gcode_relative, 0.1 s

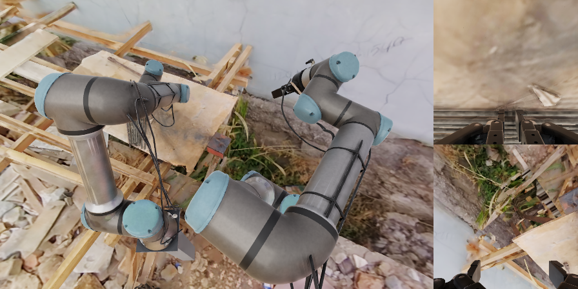R 441 -256 303, 52 24 -82, -42 91 0, 87. L 586 376 19, -4 39 -92, -99 -11 0, 18. Camera -178 -2 965, 51 1 -86, -2 -100 -2

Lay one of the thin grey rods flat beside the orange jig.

T1 G91 G1 X0.0 Y0.0 Z0.0 A0.0 B0.0 C0.0 S87.6
T2 G91 G1 X0.0 Y-1.7 Z0.2 A0.0 B0.0 C0.0 S17.4
